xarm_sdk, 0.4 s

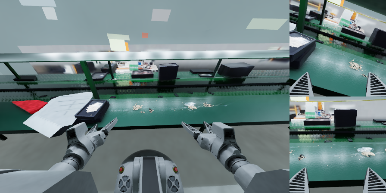R 211 -263 179, 93 0 -36, 0 -100 0, 119. L 217 259 182, 94 0 -35, 11 -94 31, 119. Base. Camera -116 24 588, 84 1 -55, 0 -100 -1
right.set_servo_cartesian([211.5, -262.7, 178.5, 180.0, -68.8, -0.2])
right.set_gripper_position(840)
left.set_servo_cartesian([217.4, 258.8, 181.9, 138.5, -62.1, 44.8])
left.set_gripper_position(840)
base.move(0.0, 0.0, 0.0)

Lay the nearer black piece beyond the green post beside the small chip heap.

right.set_servo_cartesian([211.7, -262.7, 178.5, 180.0, -68.7, -0.2])
left.set_servo_cartesian([217.4, 258.9, 181.8, 138.5, -62.0, 44.7])
base.move(18.9, -7.3, 0.0)
